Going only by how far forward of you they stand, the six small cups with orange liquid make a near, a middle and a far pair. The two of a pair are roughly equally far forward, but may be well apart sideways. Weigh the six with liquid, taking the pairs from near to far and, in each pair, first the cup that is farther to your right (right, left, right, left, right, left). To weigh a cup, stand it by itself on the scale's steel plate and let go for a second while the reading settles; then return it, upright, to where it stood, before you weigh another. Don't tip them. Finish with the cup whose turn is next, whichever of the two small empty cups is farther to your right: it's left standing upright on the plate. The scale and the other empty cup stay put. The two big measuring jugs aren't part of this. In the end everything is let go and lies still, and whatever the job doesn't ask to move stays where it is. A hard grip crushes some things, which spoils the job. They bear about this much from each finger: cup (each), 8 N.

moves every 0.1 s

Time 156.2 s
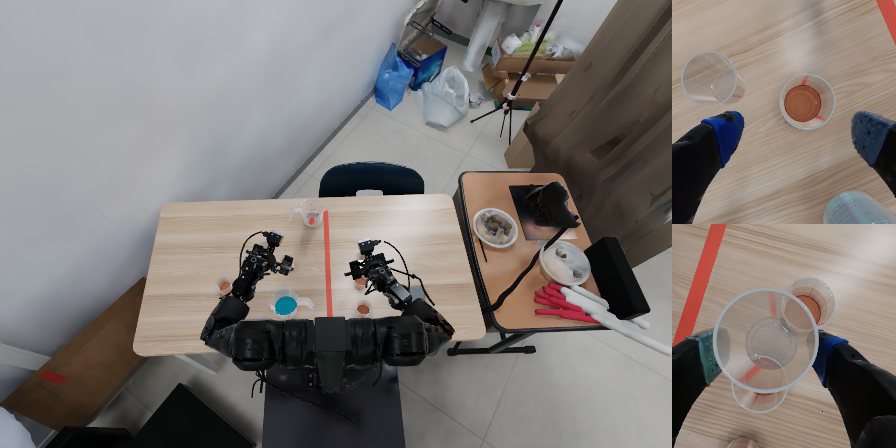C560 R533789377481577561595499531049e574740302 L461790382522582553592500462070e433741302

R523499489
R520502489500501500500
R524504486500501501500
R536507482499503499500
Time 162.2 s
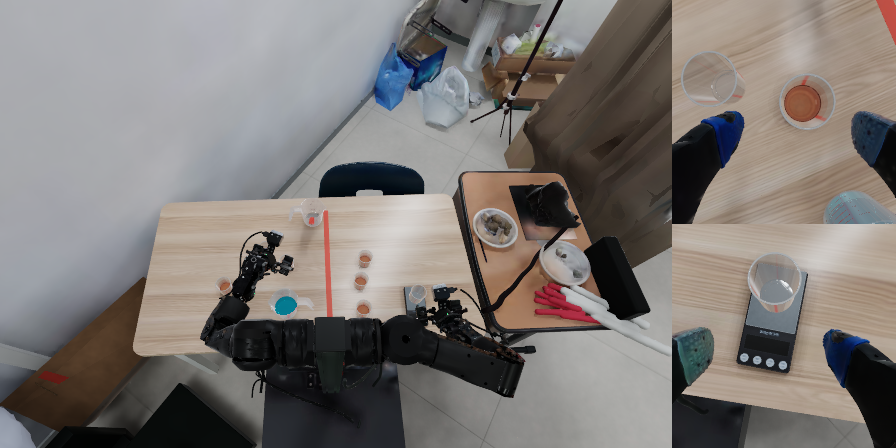C560 R583784339487577563598500521070e594700274 L461790382522582553592500462070e433741302

done
